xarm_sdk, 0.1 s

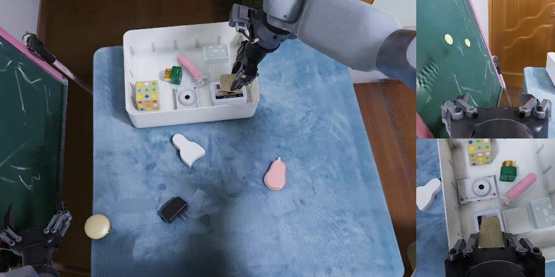R 639 -294 78, 15 28 -95, 88 -48 0, 41. L 535 219 132, 94 -13 -30, -14 -99 0, 90. Camera 127 22 1016, 39 -19 -90, -44 -90 0
right.set_servo_cartesian([639.3, -294.2, 78.3, 180.0, -18.5, 61.2])
right.set_gripper_position(391)
left.set_servo_cartesian([535.4, 219.4, 131.8, -180.0, -72.5, -7.9])
left.set_gripper_position(850)

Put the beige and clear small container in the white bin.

right.set_servo_cartesian([640.6, -293.1, 68.5, 179.9, -18.1, 60.9])
right.set_gripper_position(0)
